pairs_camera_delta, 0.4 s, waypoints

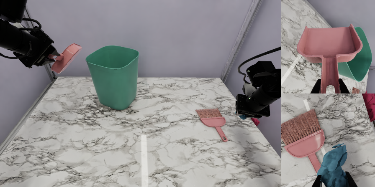R 412 83 605, 9 49 87, 94 23 -23, 28. L -289 -125 495, 12 5 99, 68 -73 -5, 21. Camera 568, 1 -77 -64

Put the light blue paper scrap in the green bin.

R: position x=-70 y=-76 z=-12 rotation rx=+11.6 ry=-12.0 rz=-2.0 grip=-28 | L: position x=-18 y=+62 z=+28 rotation rx=-4.6 ry=-12.9 rz=+6.2 grip=-21
